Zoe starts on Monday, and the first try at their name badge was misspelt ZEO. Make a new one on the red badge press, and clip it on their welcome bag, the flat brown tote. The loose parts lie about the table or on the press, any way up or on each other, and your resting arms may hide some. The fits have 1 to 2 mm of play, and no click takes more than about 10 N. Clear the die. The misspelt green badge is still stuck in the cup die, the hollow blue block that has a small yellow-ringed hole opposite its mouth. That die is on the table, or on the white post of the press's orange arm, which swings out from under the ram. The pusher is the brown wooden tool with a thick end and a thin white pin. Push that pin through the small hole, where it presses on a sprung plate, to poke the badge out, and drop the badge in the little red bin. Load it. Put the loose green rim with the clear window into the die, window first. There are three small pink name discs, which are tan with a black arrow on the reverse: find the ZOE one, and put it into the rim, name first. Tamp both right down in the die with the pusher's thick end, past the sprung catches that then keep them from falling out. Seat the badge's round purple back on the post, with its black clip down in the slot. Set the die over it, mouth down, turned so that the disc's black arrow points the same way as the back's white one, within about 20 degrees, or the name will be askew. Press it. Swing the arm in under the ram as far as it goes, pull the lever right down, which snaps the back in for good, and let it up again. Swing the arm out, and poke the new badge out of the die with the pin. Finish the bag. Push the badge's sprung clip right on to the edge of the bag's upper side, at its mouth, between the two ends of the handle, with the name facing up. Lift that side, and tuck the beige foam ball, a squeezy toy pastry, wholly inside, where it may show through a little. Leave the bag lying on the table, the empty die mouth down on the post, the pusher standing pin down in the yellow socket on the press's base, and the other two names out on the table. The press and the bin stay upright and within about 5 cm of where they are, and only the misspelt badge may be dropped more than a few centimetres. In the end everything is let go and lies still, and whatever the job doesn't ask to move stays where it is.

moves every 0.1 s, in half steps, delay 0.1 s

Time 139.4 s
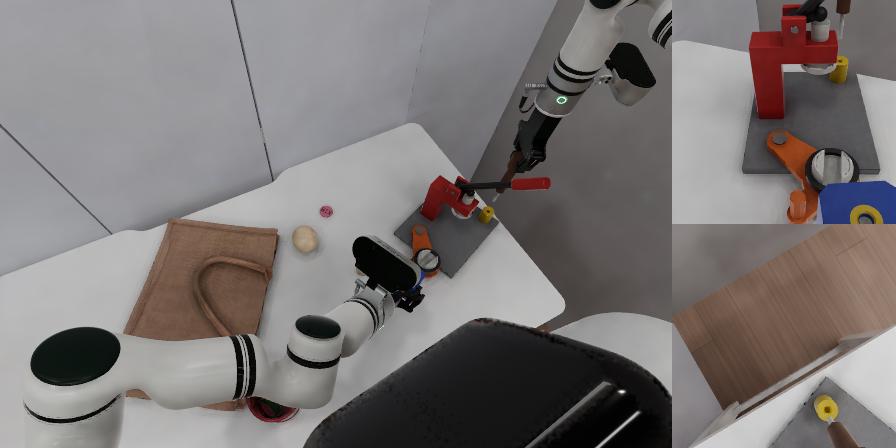C559 R586645365501600500493500400026e605561317 L531665316545571554577500436051e447582259

R498520499
R501506498
hold
hold
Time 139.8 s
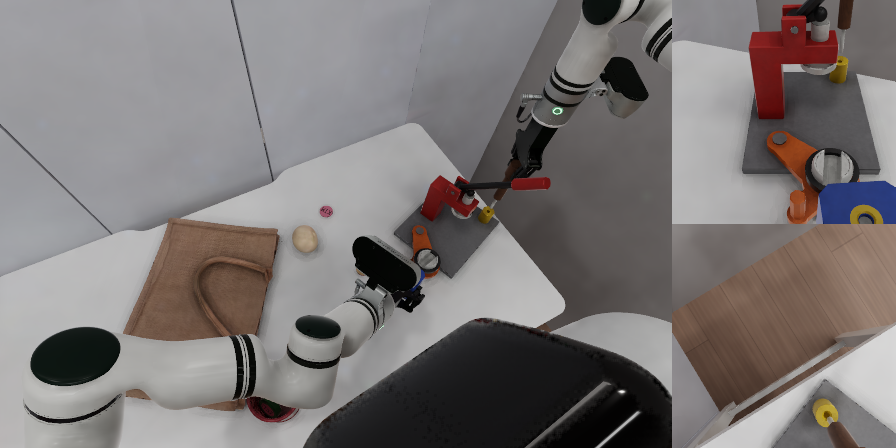C559 R586647365501600500493500400026e605563317 L531665316545571554577500436051e447582259

R499502502
R499504502
R499510502
R500514500
R500510500
R501510498
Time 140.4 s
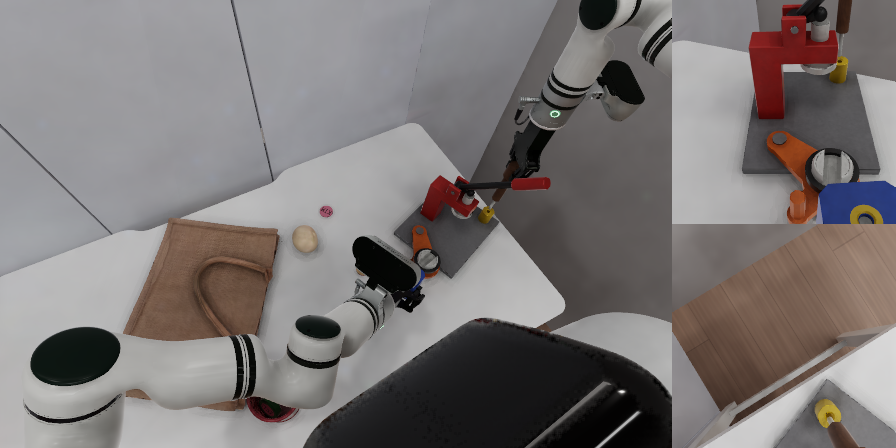C559 R586649365501600500493500400026e605564317 L531665316545571554577500436051e447582259

R500512500
R498514499
R498514499
R500516500
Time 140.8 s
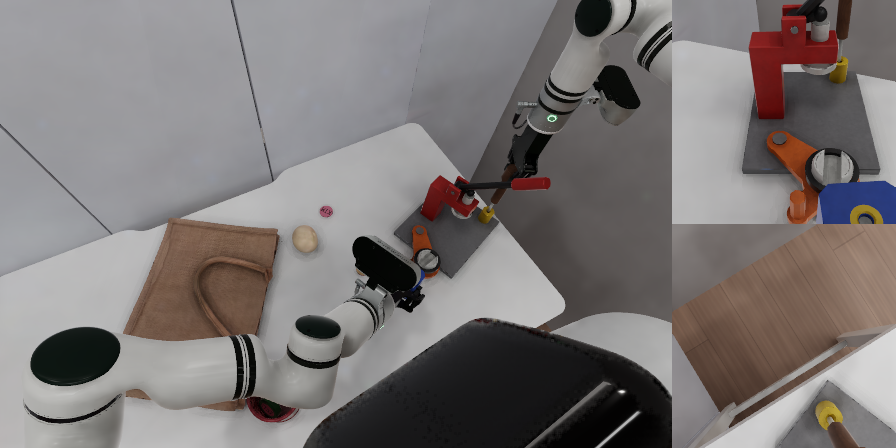C559 R585651365501600500493500400026e605566317 L531665316545571554577500436051e447582259

R500516500
R500512500
R500512500
R500514500
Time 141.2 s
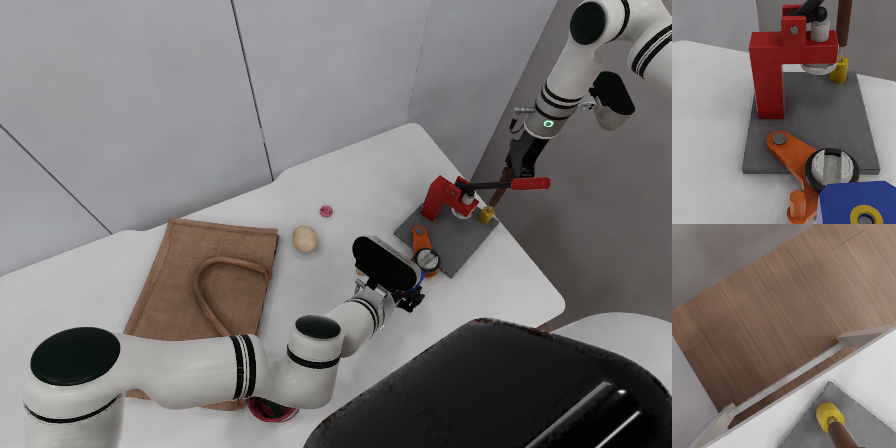C559 R585654365501600500493500400026e604567317 L531665316545571554577500436051e447582259

R500512500
R500512500
R500514500
R500512500
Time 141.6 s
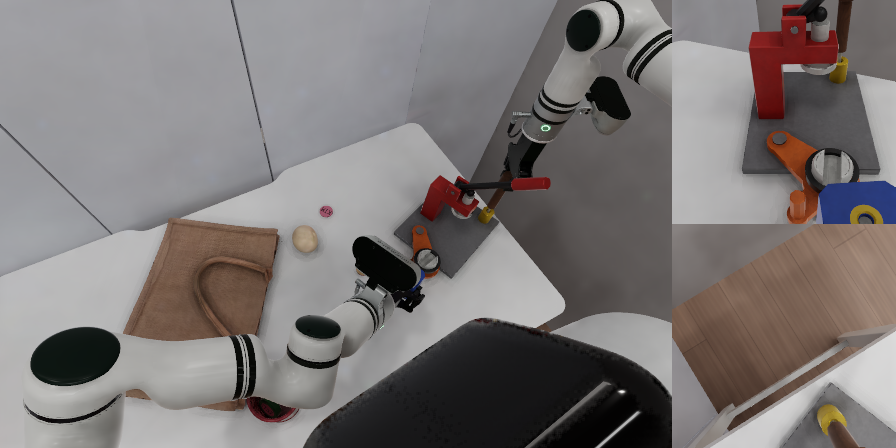C559 R585656365501600500493500400026e604568317 L531665316545571554577500436051e447582259

R500506500
hold
hold
hold
R500500500500500500518 L506502509
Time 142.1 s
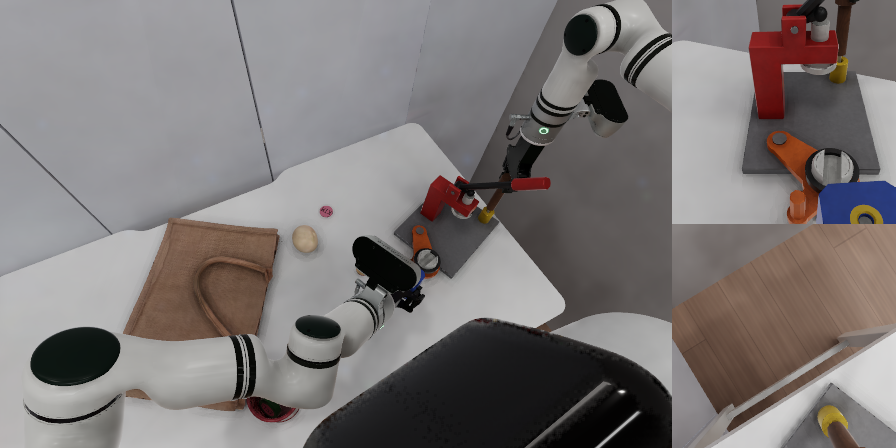C559 R585657365501600500493500400026e604569317 L531665316545571554577500436051e448582260

R500500500500500500518 L514504516
R500500500500500500514 L530508531
L543512541
L550512545
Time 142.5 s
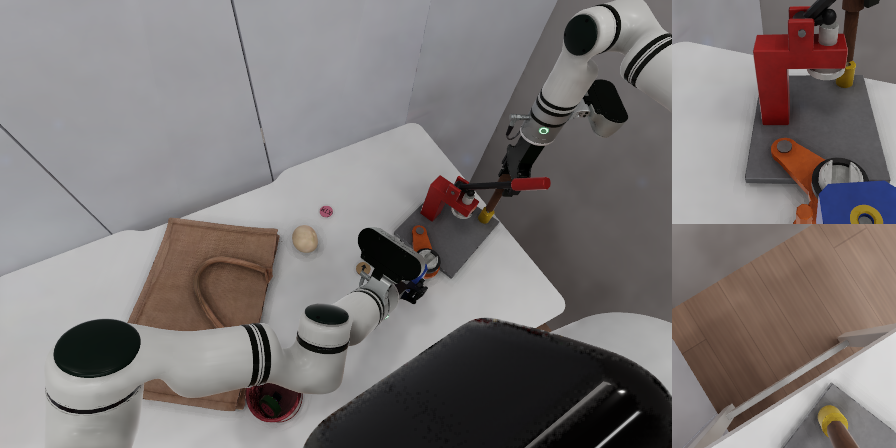C559 R585657365501600500493500400043e604569317 L535666323545571554578500437051e454581262

L551512539
L537508520
L531506515
L525508520
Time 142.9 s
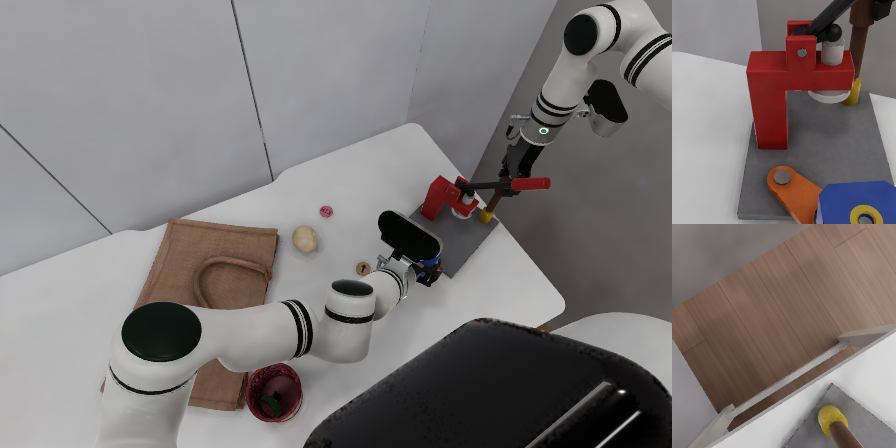C559 R585657365501600500493500400043e604569317 L542668329545571554577499437051e464580265

L525506520
L522506514
L516504508
L511508505
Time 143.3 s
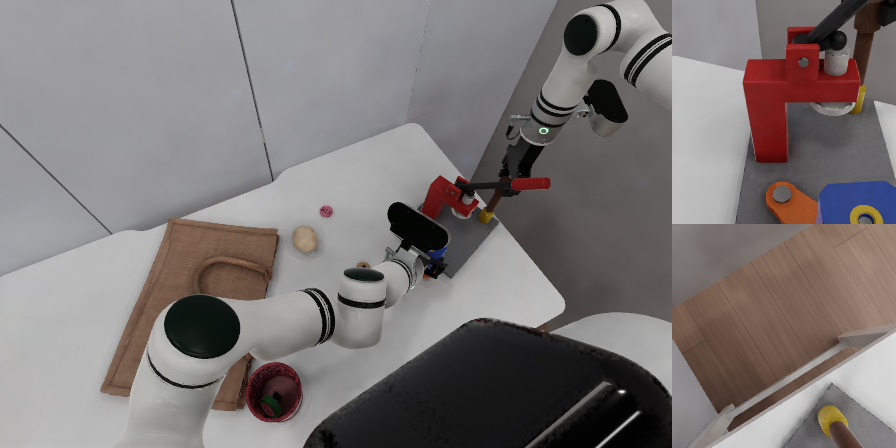C559 R585657365501600500493500400043e604569317 L545669333545571554577499436051e470580266

L508514503
L506516501
L506514501
L508514503
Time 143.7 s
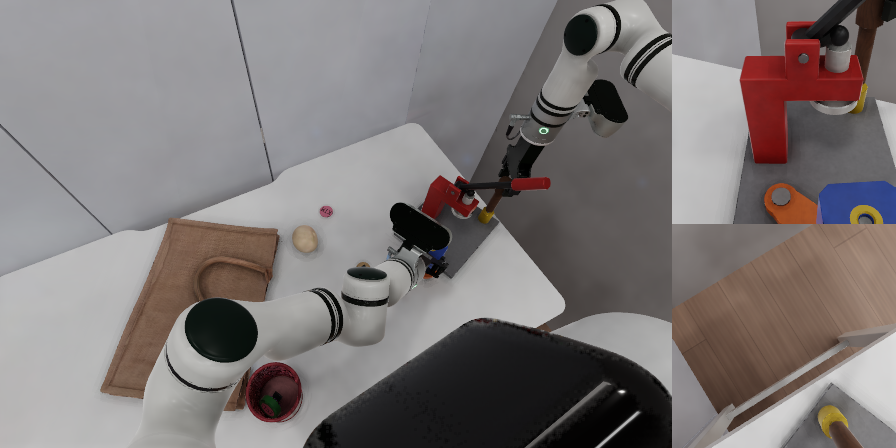C559 R585657365501600500493500400043e604569317 L546672334545571554577499436051e473581266

L506508501
L505504496
hold
hold
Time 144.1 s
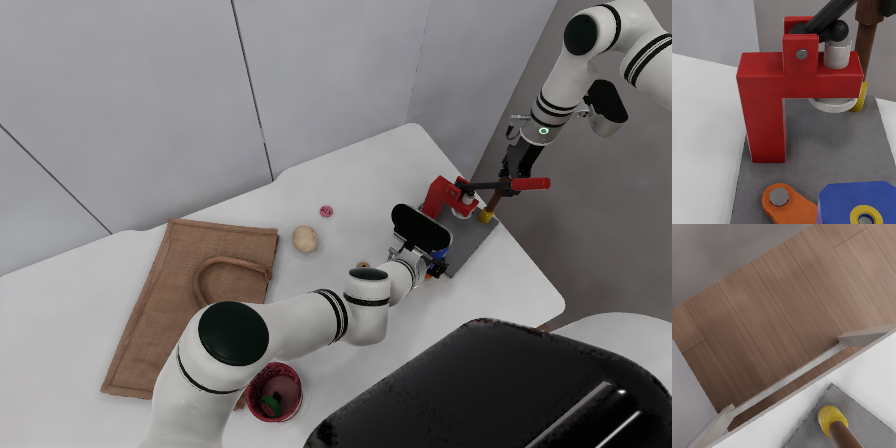C559 R585657365501600500493500400043e604569317 L547673334545571554577499436051e474581265

hold
hold
L500504500
L500506500
L500510500
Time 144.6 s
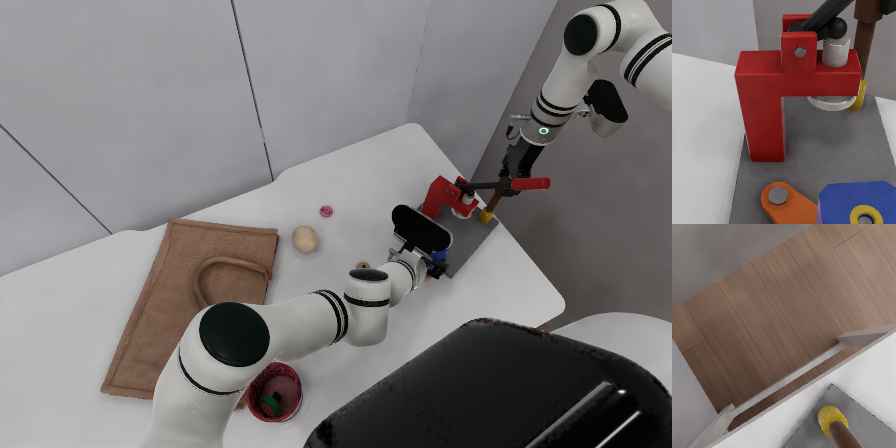C559 R585657365501600500493500400043e604569317 L547673334545571554577500436051e475582265

L500514500
L501512498
L501508498
L500508500
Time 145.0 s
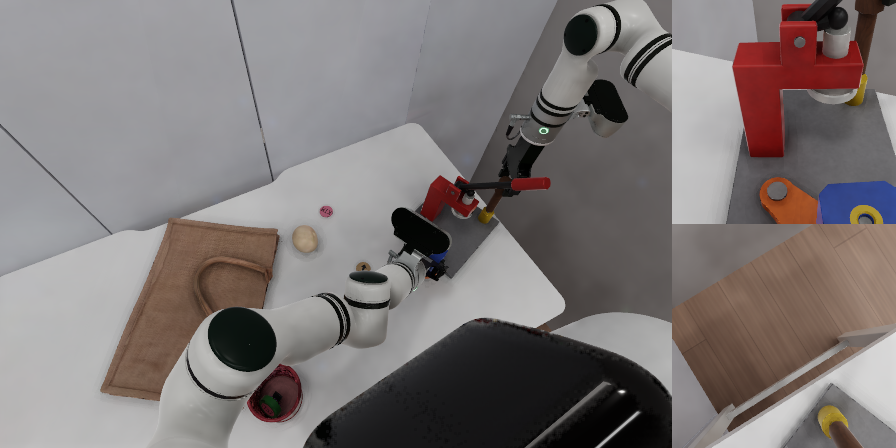C559 R585657365501600500493500400043e604569317 L547675334545571554577500436051e476583264

L500510500
L500510500
L500506500
L500500500
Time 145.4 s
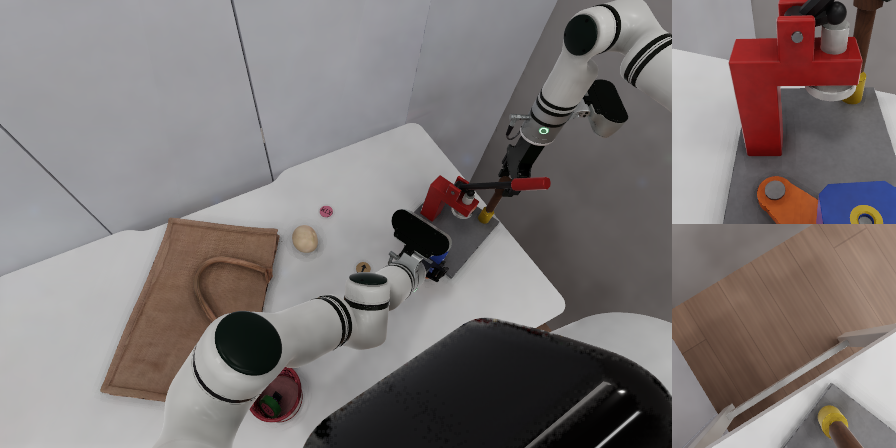C559 R585657365501600500493500400043e604569317 L548676334546571554577499436051e477584264

hold
L498498499
hold
hold
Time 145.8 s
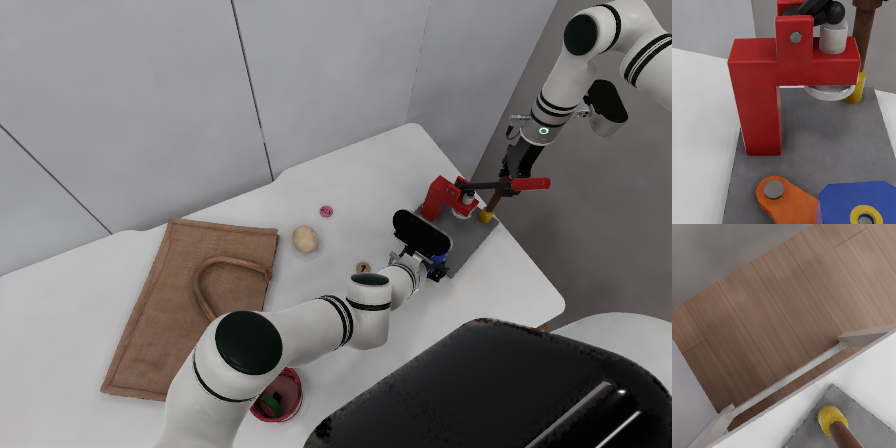C559 R585657365501600500493500400043e604569317 L548676334545571554577500436051e477584264

hold
hold
R500480500 L499500502501500498514
R500460500 L499500502501500498509
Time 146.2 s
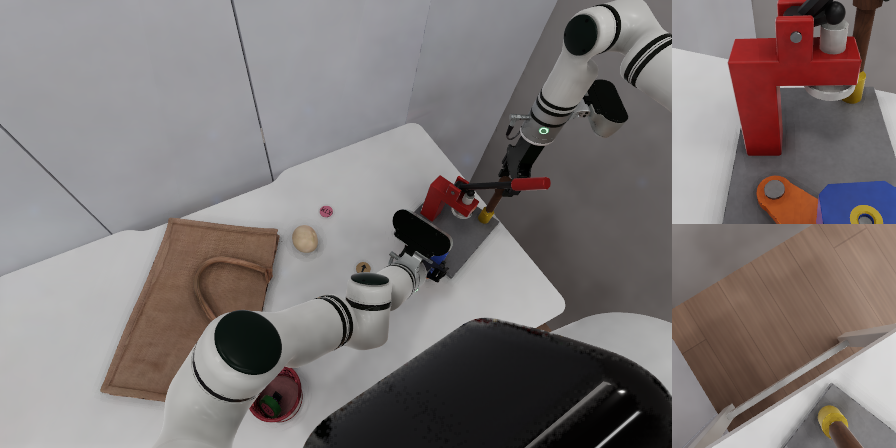C559 R586655365501600499493499400043e604567317 L548676334546571554577500436054e477584264

R503440525508496498500 L500502500500500500507
R507434549517492496500
R517444583528486494500 L492486490
R524458606537484490500 L485472479
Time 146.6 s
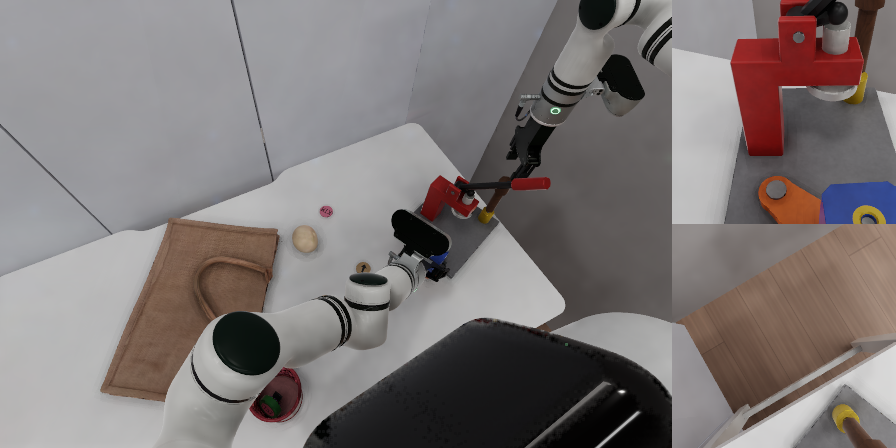C559 R588645374504599510499510400043e605563317 L548675333546571554576499435058e473583264

R520466611540484489500 L448470477494490501500
R516468607537480490500 L420474477487480502500
R503470594535480489500 L392492487478464505500
R490470585536480487500 L378510495471454505500
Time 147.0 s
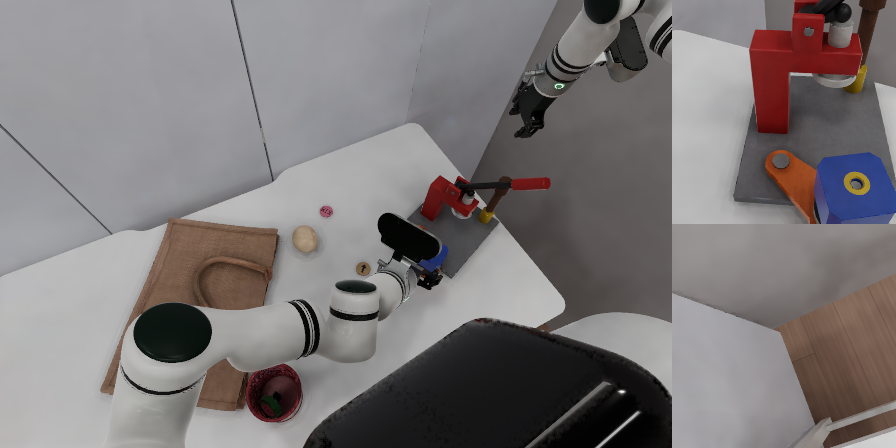C559 R591638398509591540516539409043e606562317 L532671327536578551587493451058e461579265

R460470572536476487500 L379514493469452504500
R443470561535474486500 L382514493469452504500
R417474547533470485500 L384512489469454504500e478462505
R401474538533470485500e481530505 L385510488470454503500e477466502
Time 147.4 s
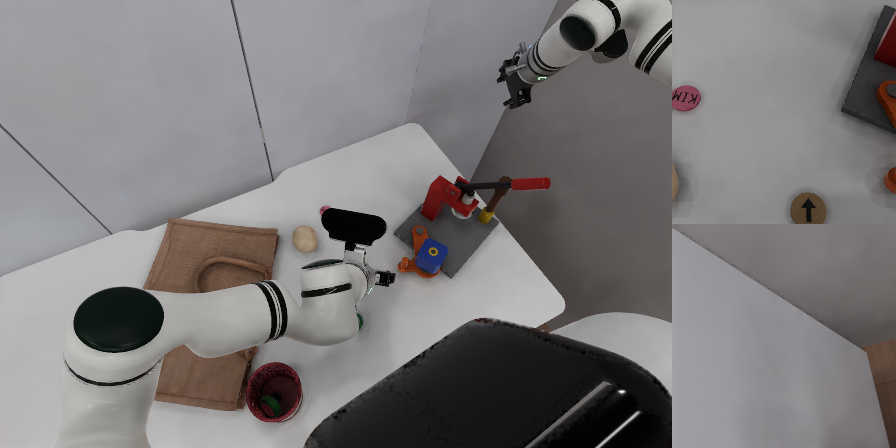C559 R583632410511578561533555424043e605564317 L511675324520589542597488480058e455573266

R382474531533466485500e471536508 L384508487472456504500
R377476527531468484500 L382506481475456503500
R378480519530466481500 L386504474476456501494
R378478511532462482500 L384504471476458501494
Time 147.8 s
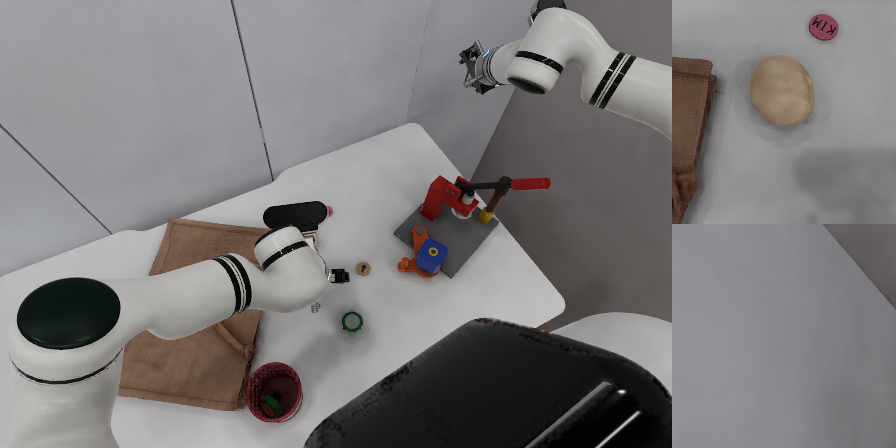C559 R558626417502557582559565453043e600571318 L485676319506596526598489517056e448569264

R387488493529458480500 L386502467478460501491
R394494481527456479500 L386500464479460499494
R406504465526450476500 L387498463482462498492
R414510453526446474500 L385498462482462498494
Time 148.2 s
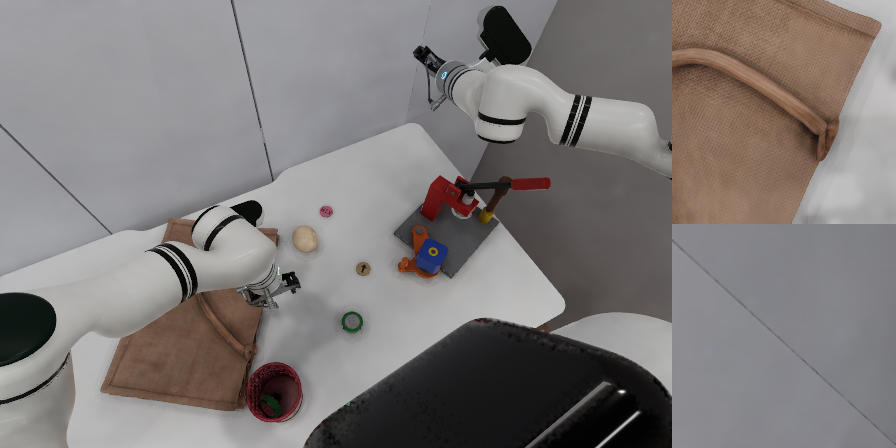C559 R537623413481539590580559491043e600577316 L463676312501599513589493544046e440568260

R422518435522444472500e540530470 L387496458481462500491
R427522424521440470500e546524467 L387496458481462500493
R435528411519438469500 L415498466487470499494
R441530405519436465500 L436500474491478499500
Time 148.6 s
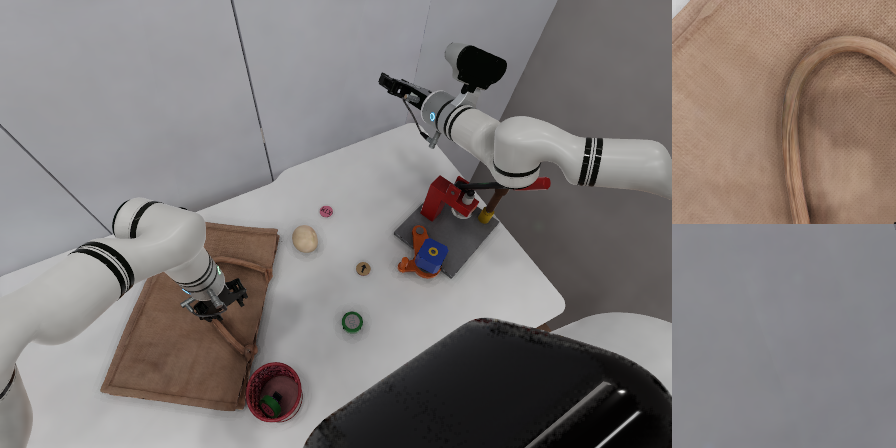C559 R523627400454533582586540532043e606580312 L445675305500600503577498563038e435567257

R445528402519436465500 L471500487494490499500
R447528404519436465500 L487500494e502494504
R456534404517438466500
R466538406514442466500 L502498504
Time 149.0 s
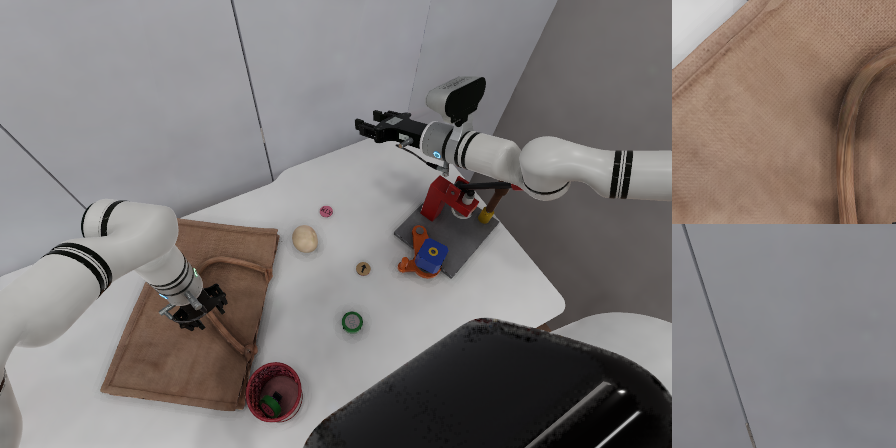C559 R511633379428538559567512574043e613578309 L441675303500600500574500567037e434567256

R480542410511448467500
R488542410509450470500
R496546408505452473505
R506552410501456475505
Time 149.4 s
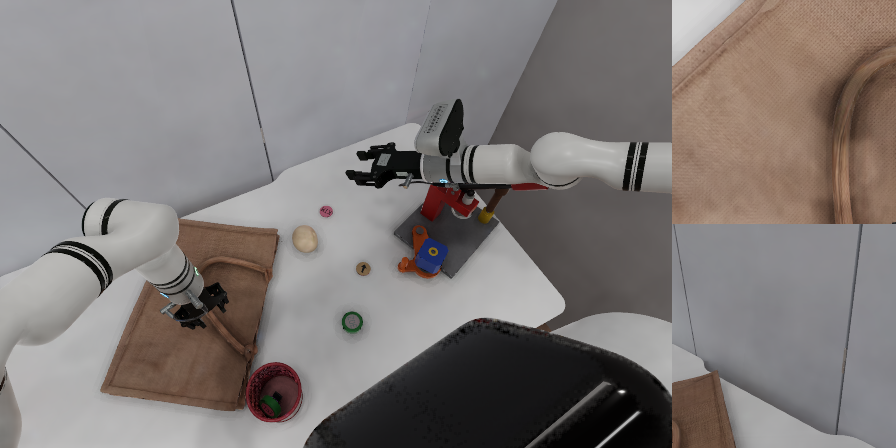C559 R507642359421552533535495593044e614575309 L441675303500600500575500567037e434567256

R520558411500460474506
R527560411499464476500e495476511
R528560409499466476505
R527558411496466476500
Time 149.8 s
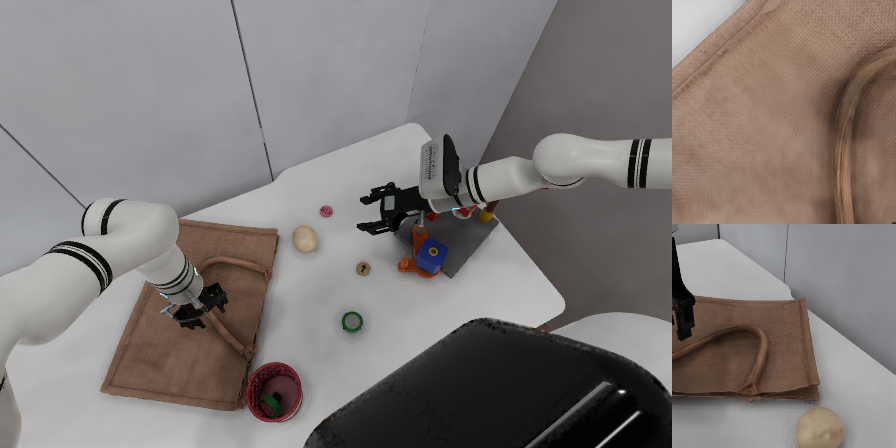C559 R514657337427568508504492600051e613572311 L441675303500600500575500567037e434567256

R527558411496464476505
R529560412496466476500
R527560411498466477505
R523558406498464477500
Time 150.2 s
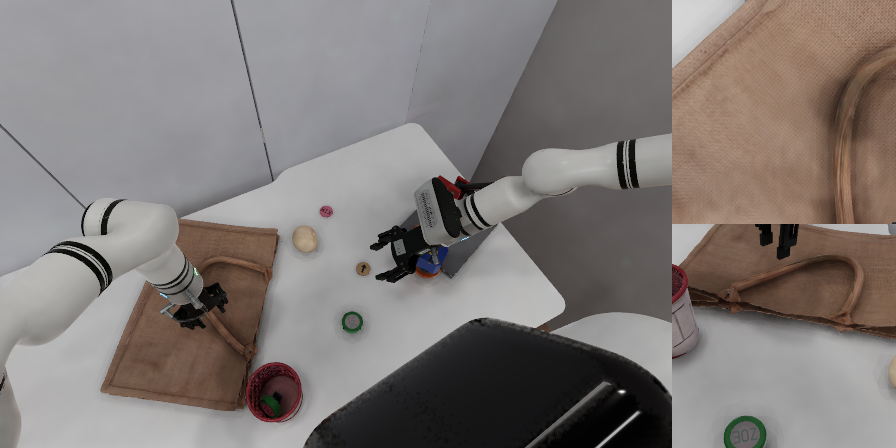C559 R520669321439579492482496598056e609570314 L441675303500600500575500567037e434567256

R516544425496472483500
R508528446497478489500
R504516474500488493500
R498504492e498508499
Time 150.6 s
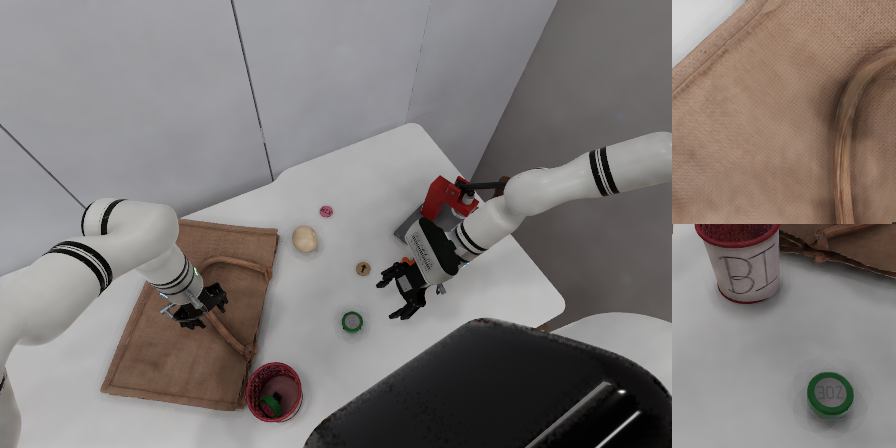C559 R523677309449584482467500594058e604570317 L441675303500600500575500567037e434567256

R494498501e506508494
hold
hold
hold
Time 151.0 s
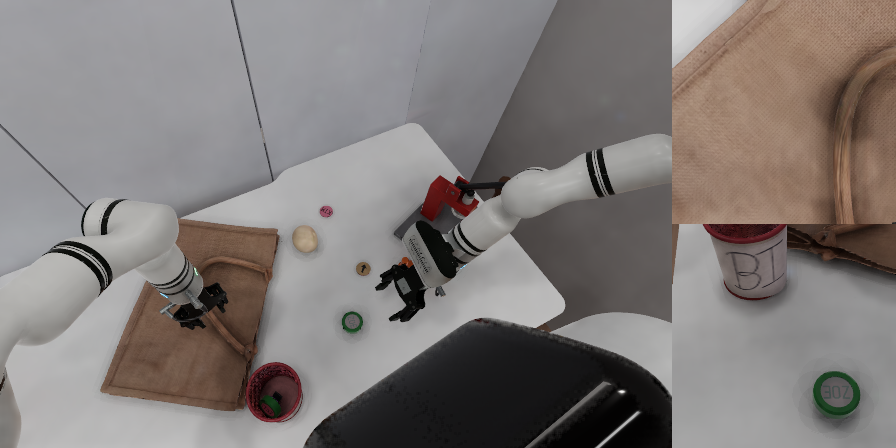C559 R523676309449584482466500594058e603571317 L441675303500600500575500567037e434567256

hold
hold
R489504495499498502500 L500508500
R476510492499494502500 L500518500
R454520483500488500500 L503536495
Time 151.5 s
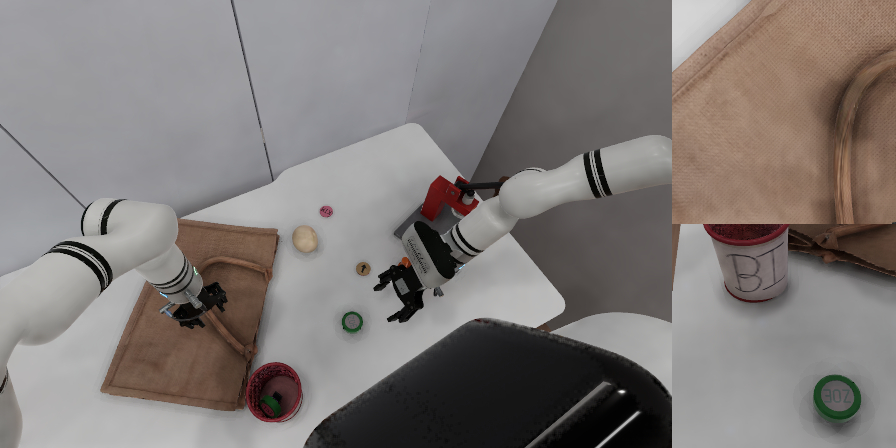C559 R520678308449584480464500593058e599574317 L440677304500600501574499567037e436569257

R434528478500482500500 L504550493
R433534475500482500500e442556499 L504548493
R442538476500486500500e450558490 L507540493
R464534478497494501500 L506530494
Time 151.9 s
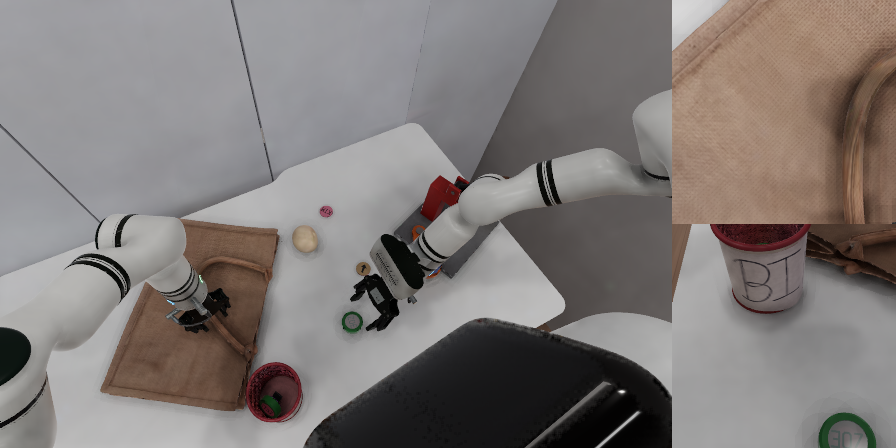C559 R509684305452584476454499589058e591580318 L440684304500600501574499567037e438574257

R479526485 L505526496
R490512494500500500474 L505516496500500500469
R498504496500500500474 L508508495500500500469
R500500500500500500483 L502502497498500499481
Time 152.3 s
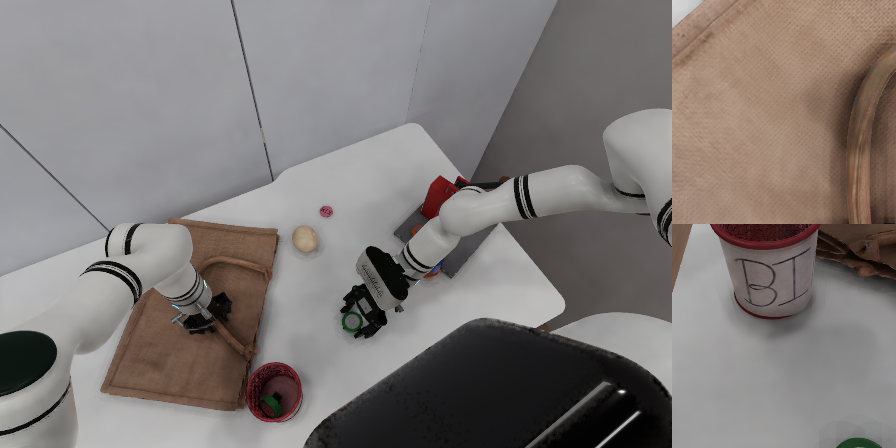C559 R506687303452584475454500589041e588585316 L441687303500600501575500566013e440576257

R500500500500500500491 L498500499500500500494
R500500500500500500491 L502502497500500500494
R500500500500500500491 L504502498500500500494
hold
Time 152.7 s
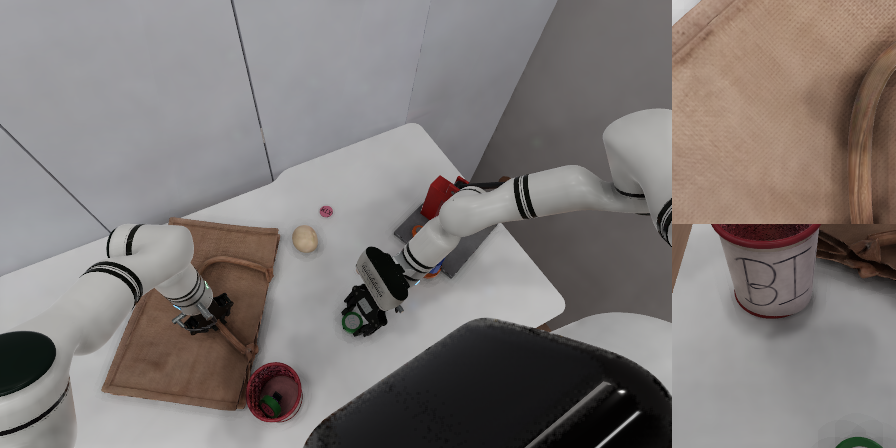C559 R506687303452584475454500589041e588585316 L441687303500600501575500566013e440576257

hold
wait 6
R500484500
R500468500
R483444513506500501490
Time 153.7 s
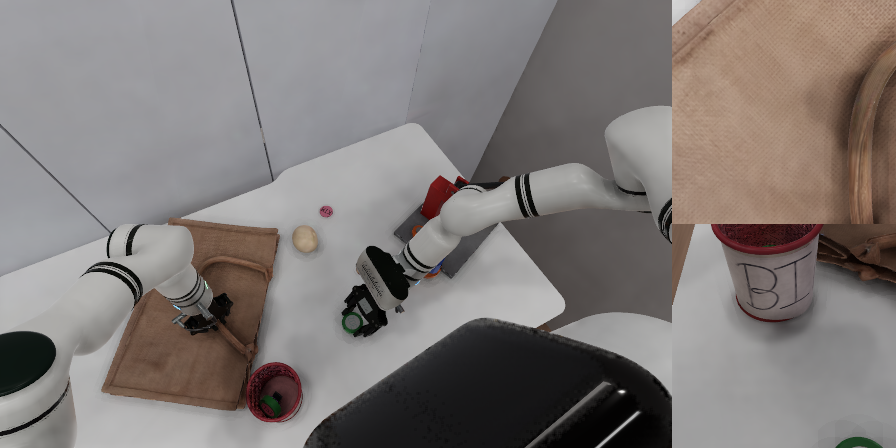C559 R506684303452584474454501589041e587582318 L441687303500600501575500567012e440576257

R467430522511500505490
R439420533518498509490e483448520
R431422539523500509490e472452518
R422430534520502510490
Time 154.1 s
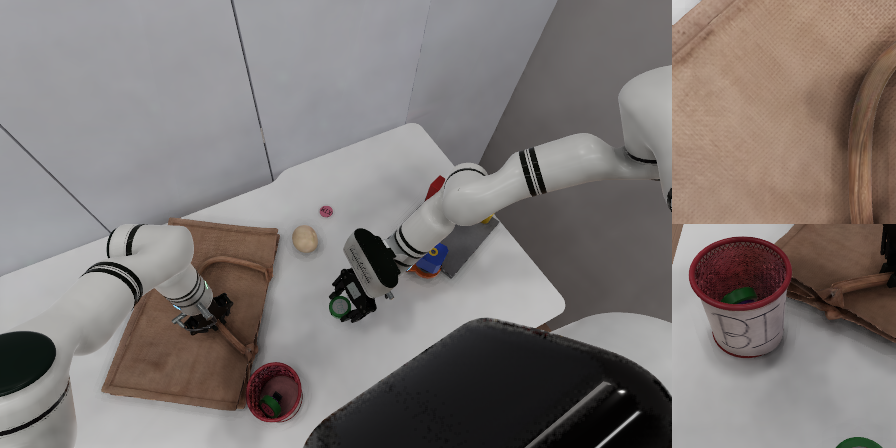C559 R496670309448584484457490590041e584573321 L441687303500600501575500567012e440576257

R424442531516504508490
R428482526505518503490
R428516514494528501490e447538491
R434558504483540497490e444574477
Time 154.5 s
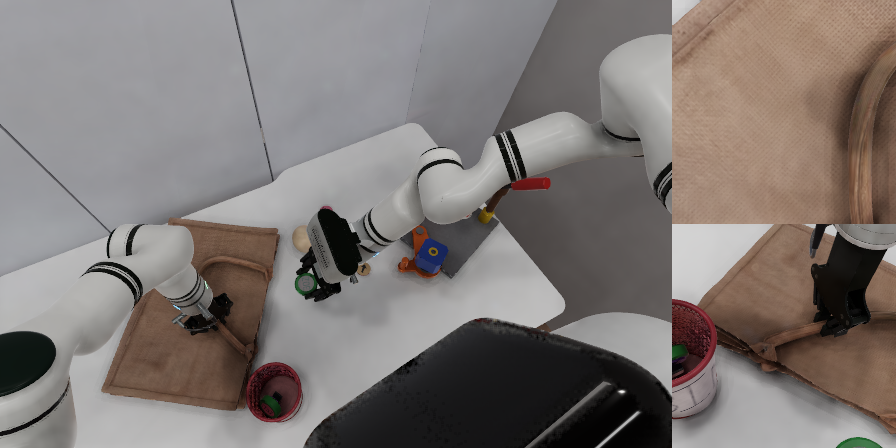C559 R481665315444583495470485594041e574571322 L441687303500600501575500567012e440576257

R434582497473550495490
R450582493480534495490
R459564494489518498490
R470540495494508501490
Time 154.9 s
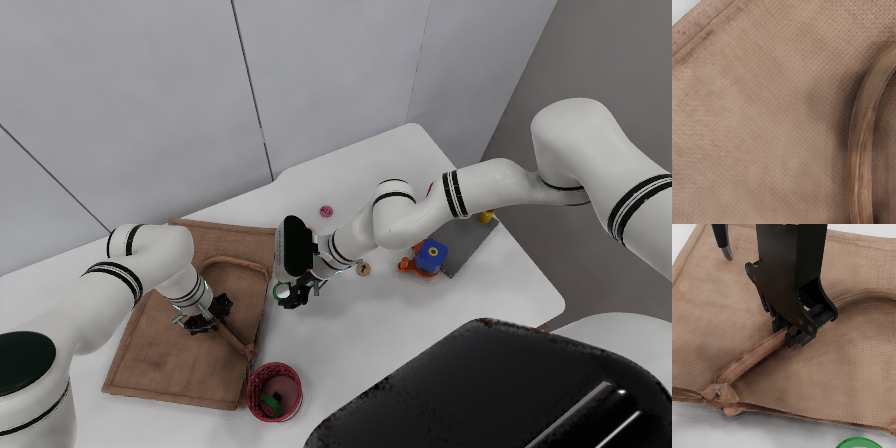C559 R471680316446584498495499600041e563583317 L441687303500600501575500567012e440576257

R480524497
R491510499
R497504501
hold
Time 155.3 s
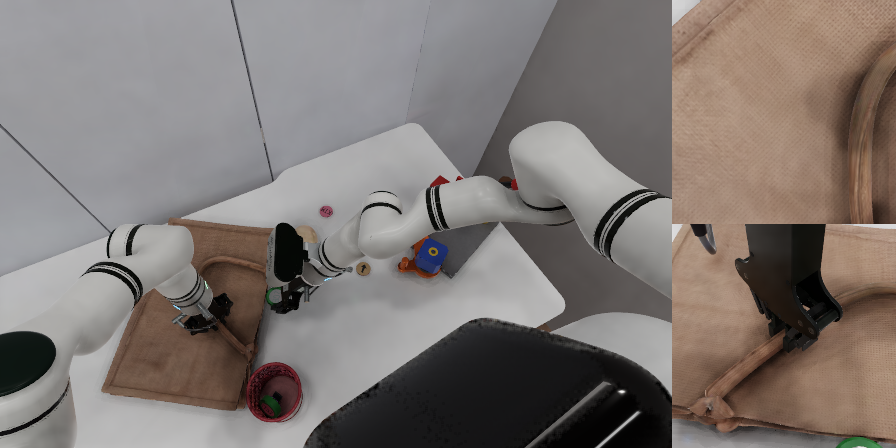C559 R468683315445584498496500600041e560587314 L441687303500600501575500567012e440576257

hold
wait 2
R492500502
R482500503
R477500502
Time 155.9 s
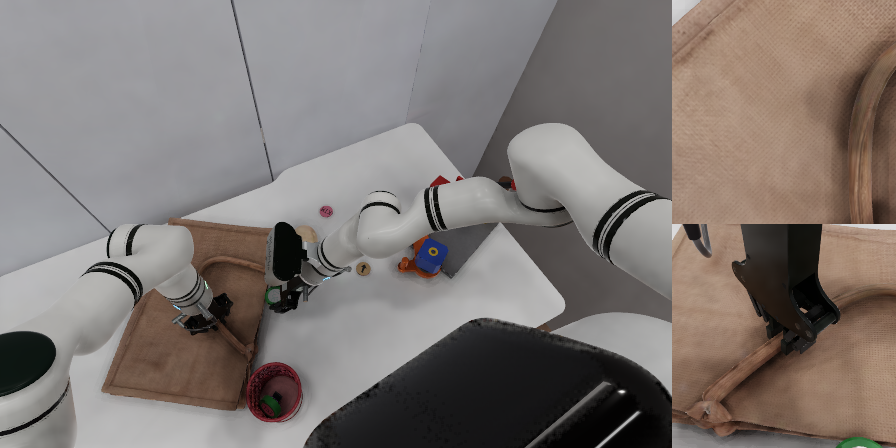C559 R466683316445584498497500600041e558587313 L441687303500600501575500567012e440576257

R478500501
R481498500 L503500499
R483498501 L506500499
R480494502 L511500497
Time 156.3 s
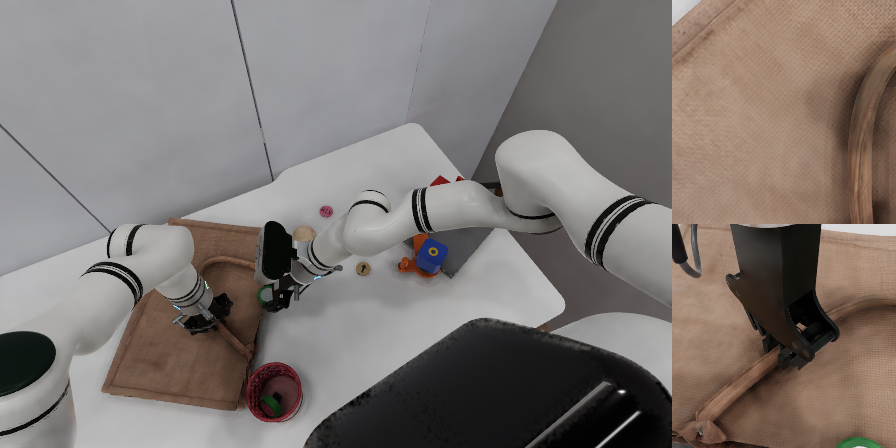C559 R463683316446584498496500600041e555588311 L441687303499600501574500567012e439576257

R480492502 L517500496
R478490501 L523500498
R476490501 L530502497
R476490501 L535502496
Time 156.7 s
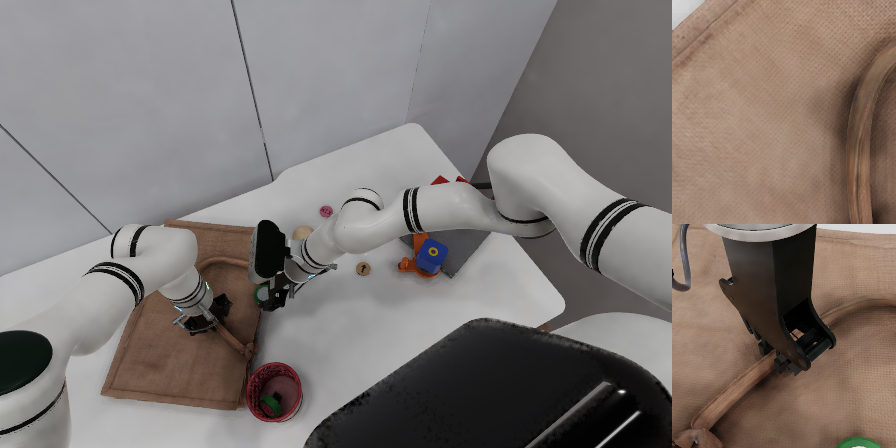C559 R462683317447585498496500600041e552588310 L440687303497600501574502568013e439576257

R474488500 L540502496499502494490
R475486499 L540500496498502492490
R478486498 L542502498498502492490
R480488497 L542502498499502490490
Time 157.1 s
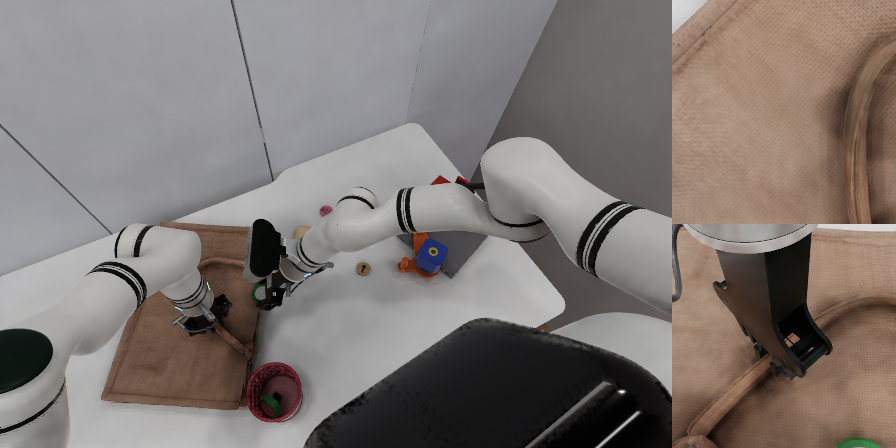C559 R461683317448585498496500600041e551588309 L440687303495600501574503568013e439575257

R480488497 L543502499499502490490
R485490498 L531502500499502490490
R489492495 L518502502499502490490
R491494495 L513504501500500493490
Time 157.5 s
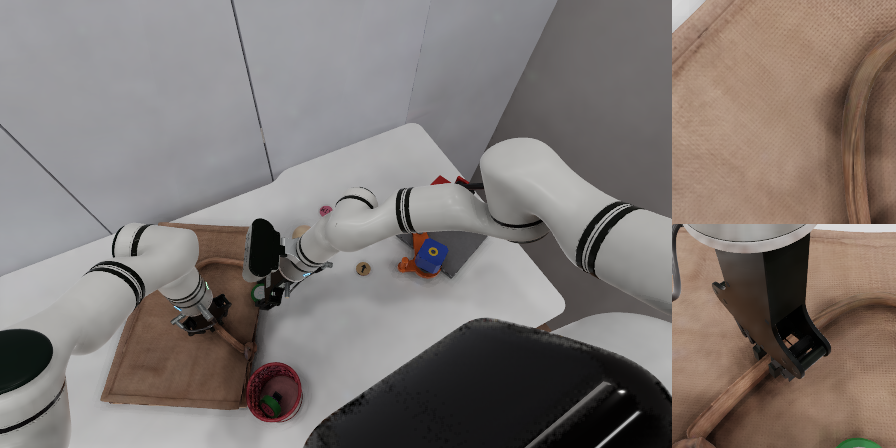C559 R460683317447585498497500600041e551588309 L440687303497600500574502567013e439576257

R493496496 L511504502
R493496496 L512504503
R493496496 L513502501
R493496496 L513502501
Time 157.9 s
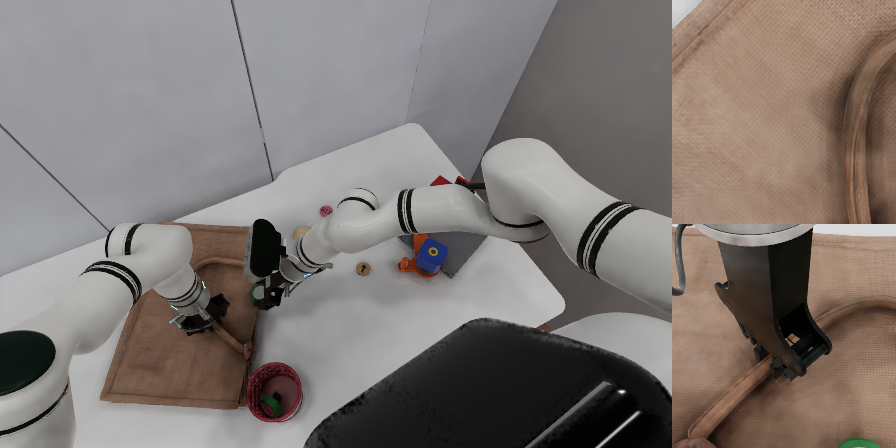C559 R460683317446584498497500600041e551588309 L439687303498600500574501567013e440576257

R493496496 L513502501
R493496496 L513502501
R493496496 L513502501
R493496496 L513502501
R493496496 L513502501
R496492495 L529502499
R496490495 L546502498
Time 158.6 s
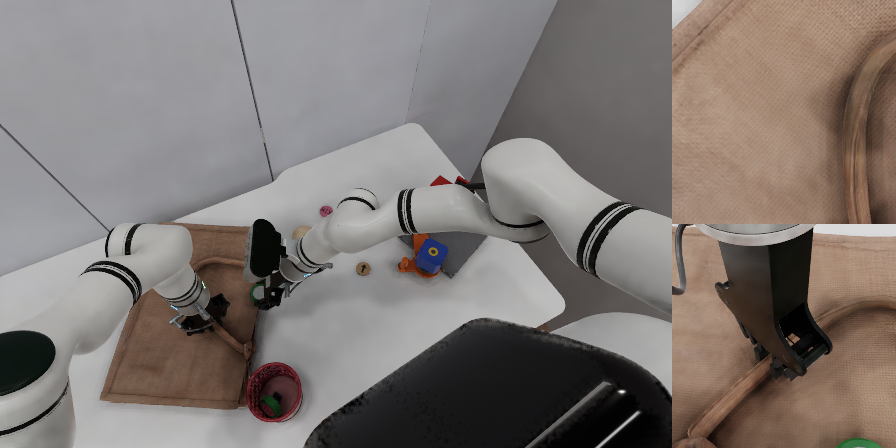C559 R460683317446584498497500600041e551588309 L440687303497600500573502568013e439576257

R490488496 L549502497500504496490
R482488498 L546502498500504493490
R479488499 L543502499501502491490
R478488498 L543502499501502491490
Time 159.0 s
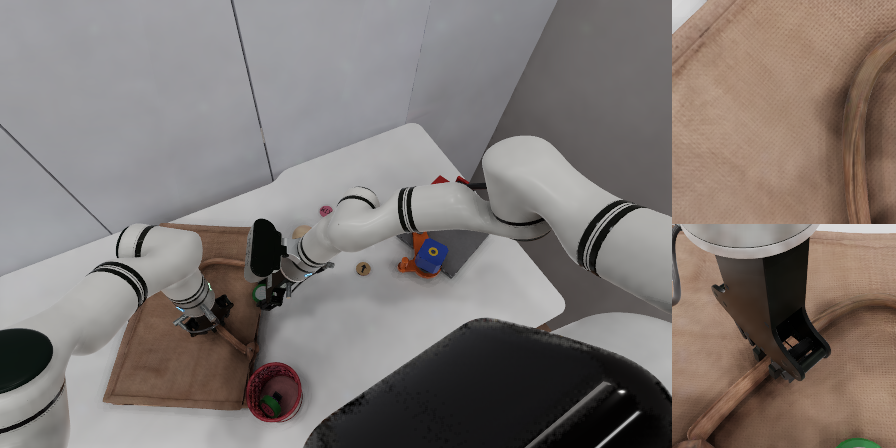C559 R461683317448585498496500600041e551588309 L441687302496600501574503568013e439575257

R478488498 L543502499499502490490
R480488497 L542502500498502492490
R484490495 L529502502499502490490
R489492495 L514502504499502490490
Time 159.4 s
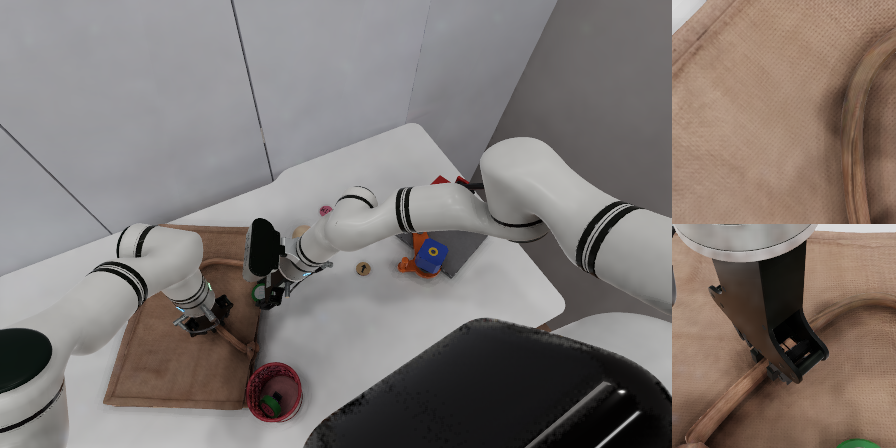C559 R460683317447585498497500600041e551588309 L440687302497600500574502567013e439575257

R490494496 L510504504501500491490
R493496496 L507504504
R494496494 L510504504
R494496494 L511504502
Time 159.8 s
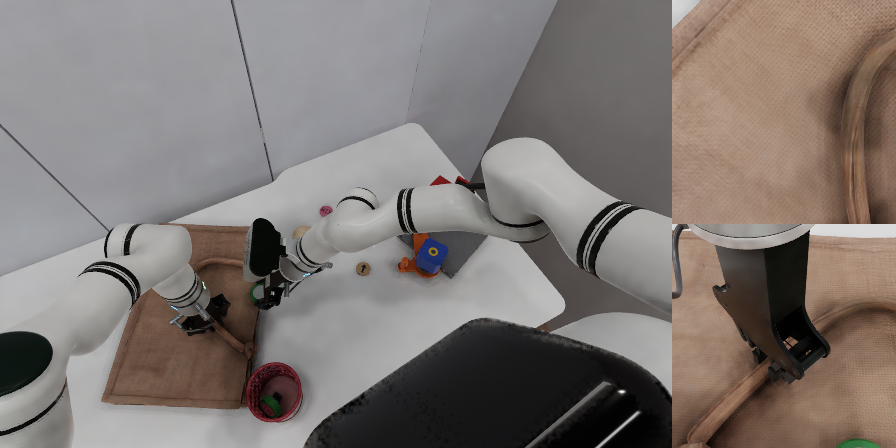C559 R460683317446584498497500600041e551588309 L440687303499600500574500567013e439576257

R496496495 L511504502
R496496495 L512502503
R496496495 L513502501
R495498497 L512502500
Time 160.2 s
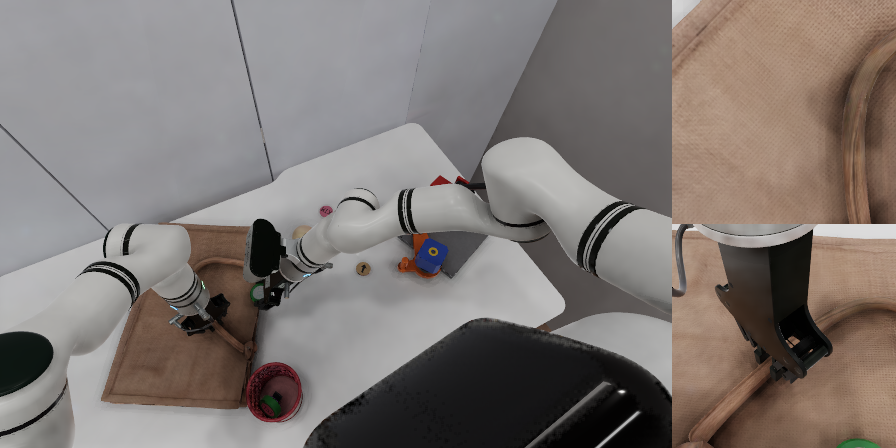C559 R460683317446584498497500600041e551588309 L440687303499600500574500567012e439576257

R495498497 L511504502
R495498497 L512504503
R497498498 L513504501
R497498498 L513502501
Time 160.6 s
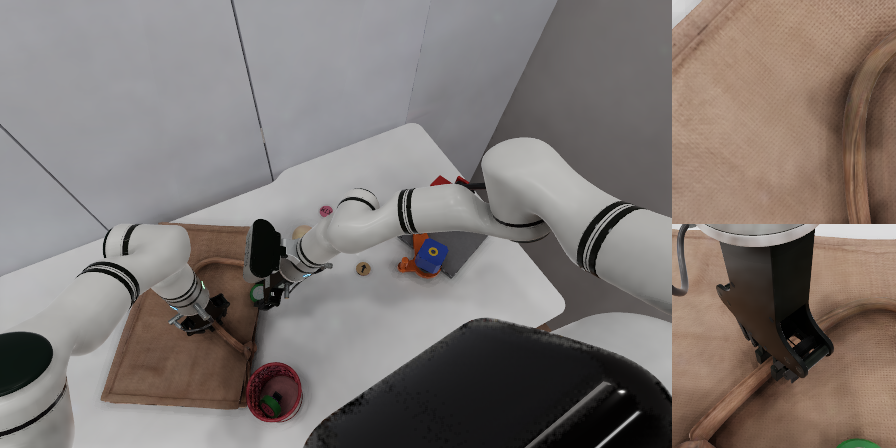C559 R460683317446584498496500600041e551588309 L440687303499600500574500567012e439576257

R497498498 L513502501
R498494499 L531502500
R499490497 L549504497
R493490500 L552504497
